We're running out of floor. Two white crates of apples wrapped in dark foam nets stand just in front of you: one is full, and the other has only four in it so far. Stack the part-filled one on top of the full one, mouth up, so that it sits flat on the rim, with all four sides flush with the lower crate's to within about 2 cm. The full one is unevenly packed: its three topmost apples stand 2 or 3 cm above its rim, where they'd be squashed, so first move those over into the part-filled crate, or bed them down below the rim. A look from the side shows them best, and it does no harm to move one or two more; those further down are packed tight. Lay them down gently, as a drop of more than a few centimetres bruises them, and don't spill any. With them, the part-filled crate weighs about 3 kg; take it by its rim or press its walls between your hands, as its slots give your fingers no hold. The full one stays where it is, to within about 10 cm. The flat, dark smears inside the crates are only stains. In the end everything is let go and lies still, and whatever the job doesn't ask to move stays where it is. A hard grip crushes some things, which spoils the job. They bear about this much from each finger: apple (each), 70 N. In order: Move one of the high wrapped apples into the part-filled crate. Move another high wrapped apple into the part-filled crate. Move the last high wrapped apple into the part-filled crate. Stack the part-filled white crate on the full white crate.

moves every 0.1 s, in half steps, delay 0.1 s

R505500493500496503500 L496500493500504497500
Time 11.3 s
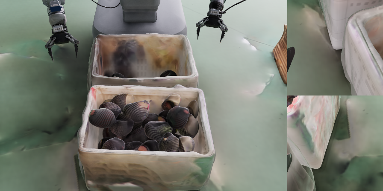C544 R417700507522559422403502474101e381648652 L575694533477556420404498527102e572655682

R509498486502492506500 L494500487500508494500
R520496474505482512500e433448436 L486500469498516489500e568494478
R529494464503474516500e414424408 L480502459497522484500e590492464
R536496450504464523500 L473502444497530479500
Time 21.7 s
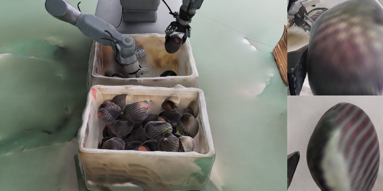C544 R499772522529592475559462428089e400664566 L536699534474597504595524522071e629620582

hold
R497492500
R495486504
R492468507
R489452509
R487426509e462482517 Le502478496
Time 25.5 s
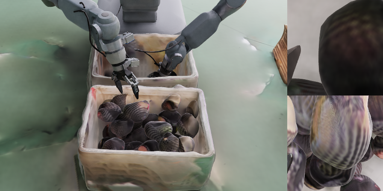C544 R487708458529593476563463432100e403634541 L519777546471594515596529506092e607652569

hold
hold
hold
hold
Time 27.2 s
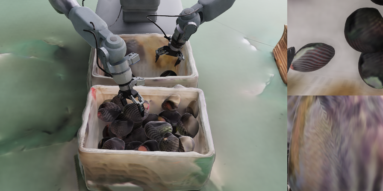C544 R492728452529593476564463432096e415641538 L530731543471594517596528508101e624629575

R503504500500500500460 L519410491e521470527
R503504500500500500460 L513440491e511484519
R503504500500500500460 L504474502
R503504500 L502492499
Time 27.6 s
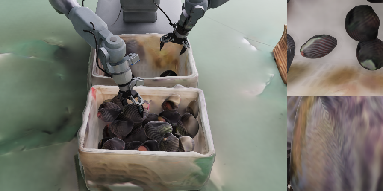C544 R492728452529593477564463432092e415641538 L534715541471594516596528507101e628622579

R503504500
R503504500
R503504500
R503504500
R503504500
R503504500
R503498503 L503498500497500500479
R503492503 L507496499494500500479
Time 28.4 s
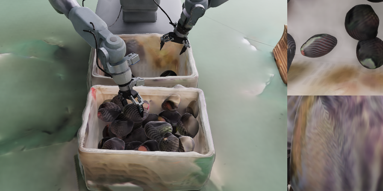C544 R492728452529593477564463432092e414641538 L534715541472595515596528506098e628622580

R498474504 L513490499490498498485
R498458504 L517488498488496495500
R498438504 L521482497483496493500
R501424510 L530480495478496493500
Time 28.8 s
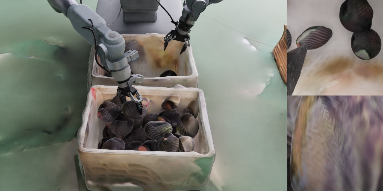C544 R490723454528593477564464432092e412639539 L537713540474596507597525506081e630620584

R500412524497496500490 L534480494475496493500
R500406537497492500490 L534484499476496491500
R506414561498488501490 L534490502476496491500
R509422580498484504490 L535494501476496494500
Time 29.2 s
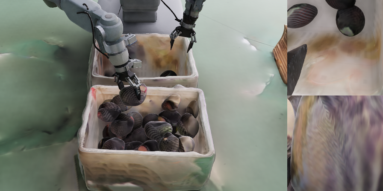C544 R488708460527594478566465434091e405634540 L546709537481598488598519505081e634616594

R516442603497478505490 L539500506478496493500
R521454615497476505490 L541504507476496491500
R522474629499474508490e468468512 L535506507479496492500
R525484635499474508490e474464507 L535508509481496493500
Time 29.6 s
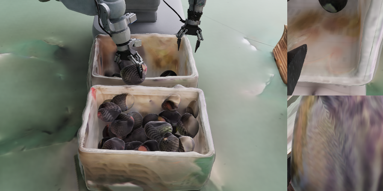C544 R490698481526595482576469443091e396630543 L555708535489594469599514505081e636611606

R519496635498474510490 L529508506483496496500
R515504636499474508490 L525510510489496496500
R508520631499474508490 L515506505492498497500
R501534626501474510490e491482502 L509504508
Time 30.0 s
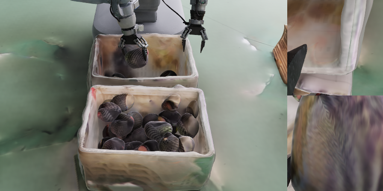C544 R493698507522596485587474458091e392626545 L562709534493590457599510506081e637607613

R497560612502476509490e494486500 L502502506
R492574592498480507490
R489598573500486506490
R496612565504488505490
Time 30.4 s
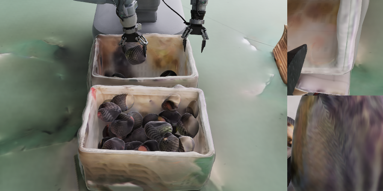C544 R492711527518598488594479472091e391626546 L562709534494590456599510506081e637606615

R498624547503494503490e517546504
R500630537e519554510
R496632532
R498632531
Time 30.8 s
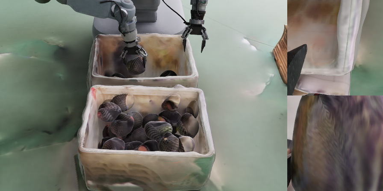C544 R492736536518598489595480476091e394636548 L562709535494590457599510506081e637606615

R498620525
R496610522
R497592518
R498580515e517548522
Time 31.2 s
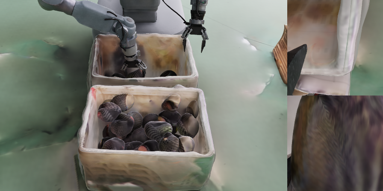C544 R492760541517598490595480476091e398647552 L562709535494590457599510506081e637606615

R501562510e514540519
R502550509
R503534503
R500528506
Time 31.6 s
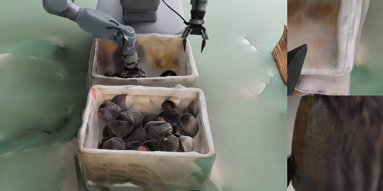C544 R491772543517598490595481475090e401654555 L562709535494590457599510506081e637606615

R503516503
R505510503
R505506503500498500514
R505504503500498500511
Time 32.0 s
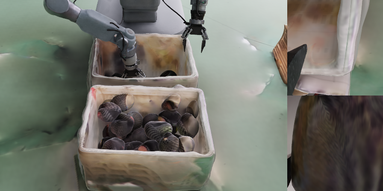C544 R491775543517598489595481475091e401655555 L562709535494590457599510506081e637606615

R505504506500498500509
R503502503
hold
hold
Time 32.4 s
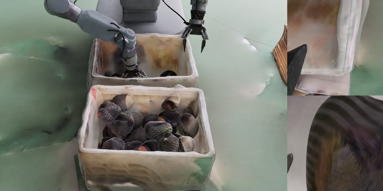C544 R491775544517598489595481476100e402655555 L562709535494590457599510506081e637606615

hold
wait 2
R497492500
R496484501
R494464500
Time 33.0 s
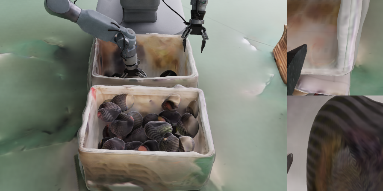C544 R491775544516598489595481476100e401655555 L562709535494590457599510506081e637606615

R493448501
R490420498
R488400495
R487380485500500497479
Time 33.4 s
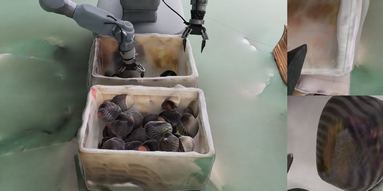C544 R488763544515598490595482476100e396649555 L562709535494590457599510506081e637606615

R484370485500500497479
R480360477493496498485e448442513
R476356476492494499500e449440518
R469360471487490501500
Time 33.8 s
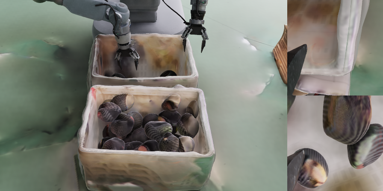C544 R482737541515598489596483476080e386637556 L562709535494590457599510506081e637606615

R458364465481488503500
R439386466480486504500
R426404467476484505500
R407436467474484507500
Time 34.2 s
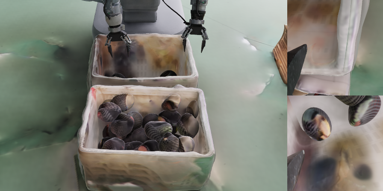C544 R470713533513597477598484487080e375623564 L562709535494590457599510506081e637606615

R401460472477484507500
R403488483484488506500
R416504489486490505500
R438510496491494505500
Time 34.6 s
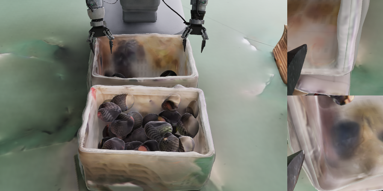C544 R451706526512592463599487500080e362612585 L562709535494590457599510506081e637606615

R460510503497498503500
R484504500
R491502502
hold
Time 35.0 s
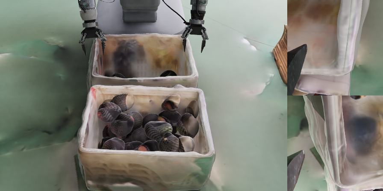C544 R444707526511591460599489502080e359609594 L562709535494590457599510506081e637606615

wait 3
R500508503 L500510503
R500516503 L500518506
R498536507500498500500 L501538513500498500500
R497548508 L500550516
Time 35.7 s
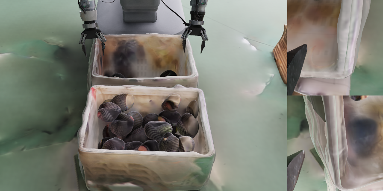C544 R444709526511591459599489503080e359610594 L562712535494589456599510506081e637607614

R495556515503498500480 L500560521502498499480
R498554515503500500480 L500558518502498499480
R498548513502500499486 L502552517503500500486
R499540511 L503544513
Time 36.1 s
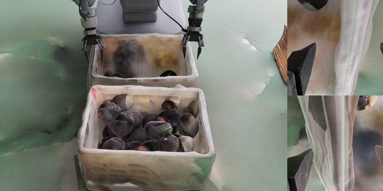C544 R444719528512591460599489504062e360612592 L562722538494589455599510507063e637610610

R497528508 L504530507
R500516506 L502518506
R501508502501500502460 L501508502500500500460
R500504500500500500460 L500506500502500499460
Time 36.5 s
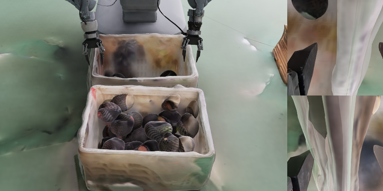C544 R443724529512591460599489504054e360613591 L562727540494589456599510507056e637612608

R500502500500500500460 L500504497502500499460
R498502501500502500470 L503502497499500498470
R498502501500502500470 L504502499499500498471
R498502501500500500470 L503502497500500500471
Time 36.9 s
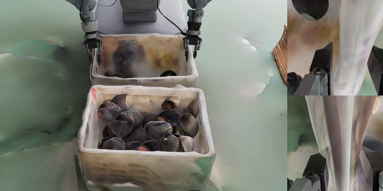C544 R443724529512591460599488504030e360614591 L561727540494590456599510507030e636613608

L503502497500500500471
L504502499
L504502499
L504502499
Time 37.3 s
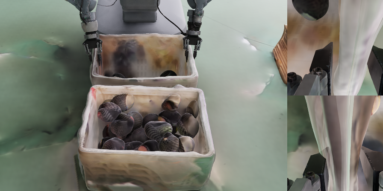C544 R443724529512591460599488504030e360614591 L561727540494589456599510507030e637613608

L503502497
L504502499
L504502499
R498496501 L503498497
R498492501 L505492496
R497480500 L503480495
R499468496498502501490 L504468489
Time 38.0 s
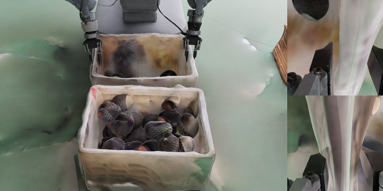C544 R443724530512591461599488504030e360613591 L561727541494590457599510506031e637612608

R497446487497504500490 L503446476496500498490
R497428479494504500490 L501428462495502497490
R493412474494506500490 L499412450493504498490
R493404474496506501490 L498404449494504500490
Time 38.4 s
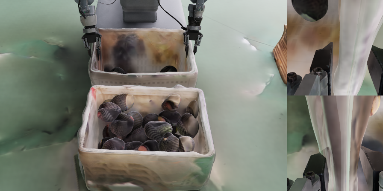C544 R442716532511592463599489502030e359610595 L561719540493591460599510505030e637609611

R492396473496506501490 L497394447494504500490
R489392470494504500490 L495388443493504498490
R491388468493504501490 L495386443492504499490
R492388467493504501490 L498386446490504498490
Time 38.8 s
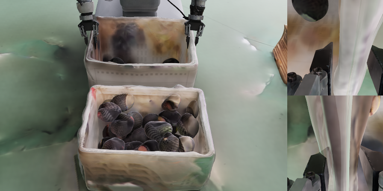C544 R440698530509593465599489497029e358606602 L559701535491592463599510502030e637607613

R495388467492502499490 L500386452490502498490
R495388467492502499490 L500386455490500498490
R496388469492500499490 L501386459490500498490
R499388469492500499490 L501386462489500499490
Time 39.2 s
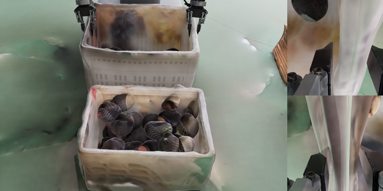C544 R439678528509594466599489496029e358604604 L558682530491593463600510500030e637607612

R499386469490502501490 L503386463489500499490
R501386470490500501490 L504386465490500501490
R499390469489500499490 L504388465490498501490
R499394466489500499490 L504392465487498501490e496486469
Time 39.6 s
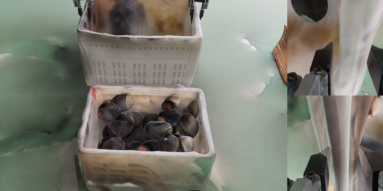C544 R439659526508593465599490496029e358602601 L558663528491592462600509499030e637606608

R499408469489500499490e503472482 L502408466487498501490e497466481
R501422470490502498490 L502422469490498501490
R500444479493502498490 L503442476493498501490
R500460482493500498490 L503458479493498501490
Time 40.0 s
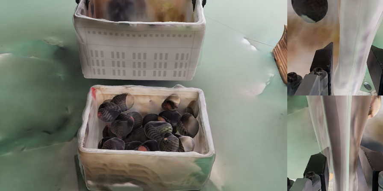C544 R439645522508592462599489496029e359598598 L558648524491591459600509499030e636601604

R501474486 L504472483
R501482489 L504480486
R501486492 L504484489
R501486492 L504484489
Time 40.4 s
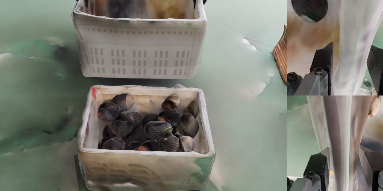C544 R439642521509592461599489496029e359596598 L558646523491590458600509499030e636599603

R501486492 L504484489
R501486492 L502488490
R499490493 L502492493
R500490494 L502492493
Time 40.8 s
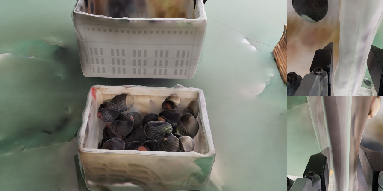C544 R439642521509591461599489496029e359596598 L558645522491590458600509499030e636599603

R500492494 L503492495
R499492496 L503494495
R500494497 L502496496
R500496497 L502496496
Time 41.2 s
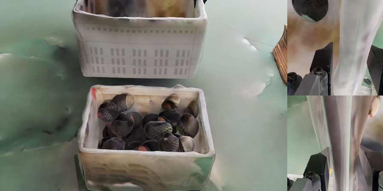C544 R439641520509591460599489497029e359596598 L558644522491590457600510499030e636599603

L503498497
hold
hold
hold
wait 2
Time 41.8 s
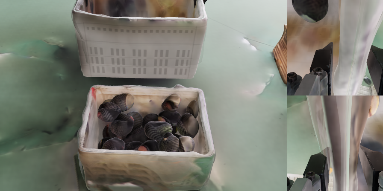C544 R439641520509591460599489497029e359596598 L558644522491590457600510499030e636599603

hold
R499498490 L504498489
R501498480 L504498480
R503500463 L504500462
R503502452 L505502451
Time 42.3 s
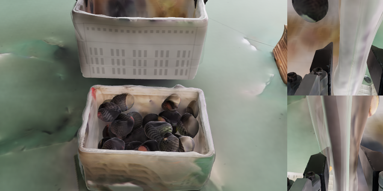C544 R439640517509591459599488497030e359594596 L558644519491589456600510499030e636598601

R503502431 L505502429
R504502417e519460449 L506504415
R505502403e525456441 L508504403
R504500395 L508502397e479466439
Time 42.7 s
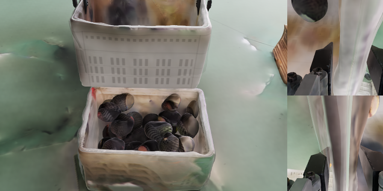C544 R440641502509591459599489497029e362589587 L559644503491589456600509499030e634594593

R506500391 L507502393e475464437
R507500393 L510500393
R507502396 L509500394
R506502397 L507502398
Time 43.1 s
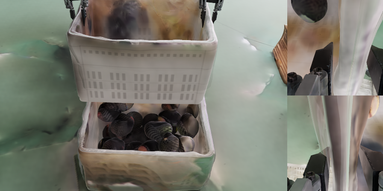C544 R442641481509591459599489497029e369583574 L561644482491589456600509499030e628588580

R507502401 L507504404
R507502404e547480441 L508502406e434362470
R509500407e546482444 L512494410e418356470
R512498410 L516490412
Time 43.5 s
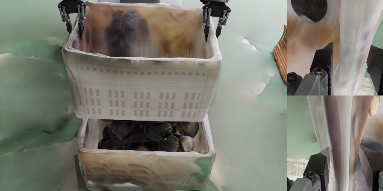C544 R442642461508591460599490497029e378580562 L561647462490590457599510499030e618573570

R510500414 L512492413
R507500417 L509498416e388414454
R508496424 L511496424e382422457
R512494431e588392479 L513488430
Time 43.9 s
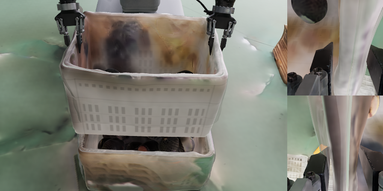C544 R443644444508591460599489497029e388577552 L562648446491590458600510498030e599556562

R506490447e590396488 L510488441
R497486454 L500494452e409472468
R495488467 L496496469e421474476
R503490479e556456497 L504488478
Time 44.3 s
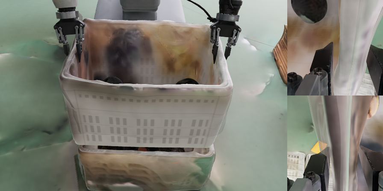C544 R444645434508591460599490497029e402561549 L563649436491590458600509499030e583550555

R508488488e543464500 L508482482
R501484492 L501486486e487496498
R496486493 L496490493e487496498
R499488493 L499490493
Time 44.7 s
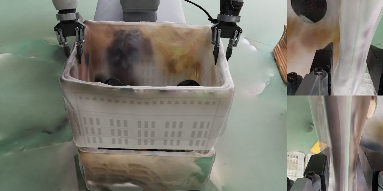C544 R445645433509592461599489497029e408557548 L564648434492590458600509499030e579549553

R502488493 L499488493
R502488493 L499488493
R502490493 L500488494
R502494496 L502492496
